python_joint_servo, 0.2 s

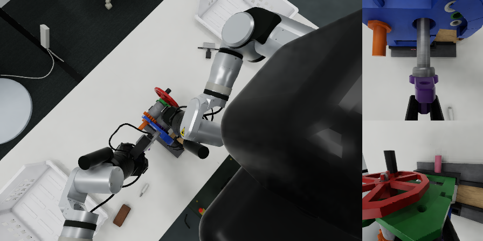R joints -83 -28 98 -109 -25 83 118, 304 -5 148, 50 1 -86, -86 -2 -50, 44. L joints -53 69 -60 -107 79 51 132, 303 167 161, 0 -39 -92, -100 -2 0, 16. Camera 170 86 932, 13 -14 -98, -75 -66 0
right.servo_j([-1.443, -0.493, 1.702, -1.910, -0.431, 1.442, 2.055])
right.gripper.move(0.044)
left.servo_j([-0.927, 1.200, -1.051, -1.860, 1.385, 0.882, 2.306])
left.gripper.move(0.016)

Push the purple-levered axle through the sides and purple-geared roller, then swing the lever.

right.gripper.move(0.000)
left.servo_j([-0.935, 1.185, -1.054, -1.863, 1.372, 0.888, 2.290])
left.gripper.move(0.000)
